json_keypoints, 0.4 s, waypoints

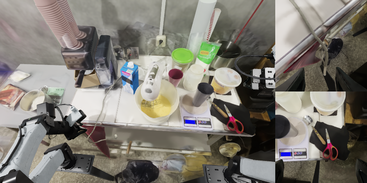R 271 -408 314, 46 -1 -89, -3 -100 -1, 98. L 156 335 65, 37 -40 -84, -66 -75 7, 42. Camera -84 -2 732, 58 9 -81, 8 -100 -5
{"right": {"points": [216.3, -406.7, 420.6, 273.2, -348.7, 314.4, 269.8, -466.8, 313.8]}, "left": {"points": [112.4, 383.2, 165.8, 135.8, 312.0, 67.0, 176.9, 358.3, 62.9]}}

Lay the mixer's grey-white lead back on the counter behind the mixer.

{"left": {"points": [109.6, 383.2, 148.8, 130.7, 307.8, 52.8, 175.1, 349.9, 49.1]}}
